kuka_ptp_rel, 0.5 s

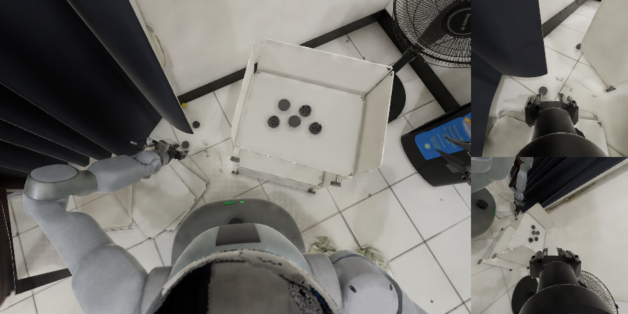R joints -128 40 144 112 46 15 -85, 257 -431 776, 74 51 -45, 56 -9 82, 30. L joints -2 -41 94 -77 -86 3 -5, 477 254 87, 43 -27 -86, -53 -85 1, 52. Camera 136 5 1243, 24 -1 -97, -4 -100 0

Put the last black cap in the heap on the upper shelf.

L: PTP_REL {A1 6.28, A2 -6.52, A3 -3.26, A4 13.61, A5 -0.41, A6 -1.77, A7 5.32}
L: GRIP(52.6)
